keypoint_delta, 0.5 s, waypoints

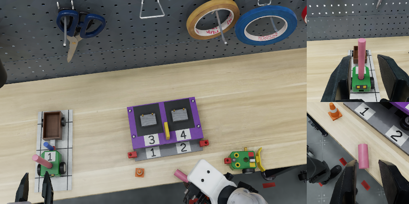R 82 753 99, -56 72 42, 60 0 80, 27. L -225 661 88, -9 18 98, 100 0 9, 33. Camera 787, 0 94 35, 100 0 0

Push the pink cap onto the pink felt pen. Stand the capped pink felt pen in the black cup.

R492522506494499491497500500 L495511531499497499508497501
